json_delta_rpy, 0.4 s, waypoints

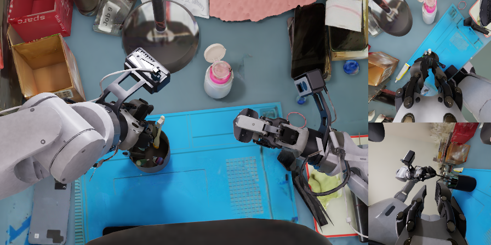R 375 -102 212, 33 93 12, 18 6 -98, 21. L 380 60 208, 27 -39 -88, -70 -71 10, 6. Camera 189 1 1022, 23 -1 -97, -4 -100 0

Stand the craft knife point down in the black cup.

{"right": {"position": {"x": 0.0, "y": -0.1, "z": 0.0}, "rotation": {"roll": 0.1, "pitch": -0.1, "yaw": -0.1}, "grip": 0.19}, "left": {"position": {"x": -18.9, "y": -31.1, "z": -57.9}, "rotation": {"roll": 9.1, "pitch": -5.0, "yaw": -4.2}, "grip": 0.00}}
